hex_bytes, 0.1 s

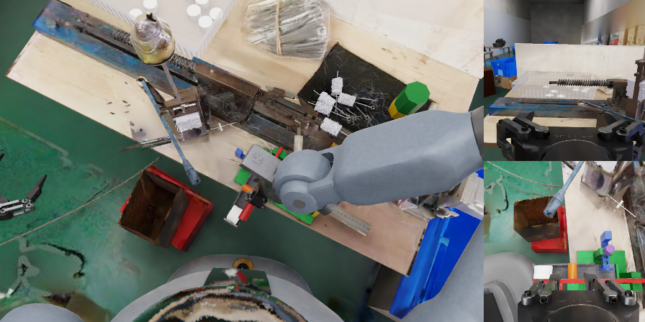R 21 903 186, -26 95 15, 51 0 86, 34. L -449 815 219, 42 24 88, 90 0 -43, 103. Camera 1044, 0 96 27, 100 0 0

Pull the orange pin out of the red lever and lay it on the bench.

7F9802887800800800AB5800800800800800800000
